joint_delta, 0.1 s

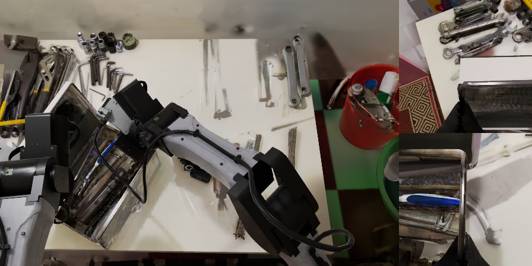R joints 44 132 107 -30 -11 -14, 393 202 64, 27 53 -81, 88 -47 -1, 2. L joints 5 67 62 -66 -38 -54, 224 355 198, 20 64 -74, 92 -39 -10, 3. Camera -6 11 855, 46 2 -89, 0 -100 -3

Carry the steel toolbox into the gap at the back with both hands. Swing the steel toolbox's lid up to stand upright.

R500500500500500500498 L446470489462476436497
